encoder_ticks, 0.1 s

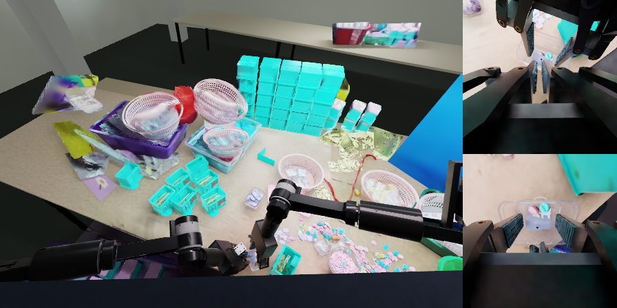R joints -39 73 -73 61 66 137, 357 -102 36, -3 9 -100, -97 -24 1, 55. L joints 47 77 -83 146 -46 154, 346 -63 66, 25 -44 -86, -83 -56 5, 7. Torso joints 381. Base. Camera 108 -3 875, 69 -2 -72, -2 -100 0
1607,2880,1214,2739,2798,3604,55,2586,2922,1105,3715,1525,3795,7,381,0,0,2048

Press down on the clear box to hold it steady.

1607,2880,1214,2739,2798,3604,56,2586,2922,1105,3715,1524,3795,8,381,0,0,2048
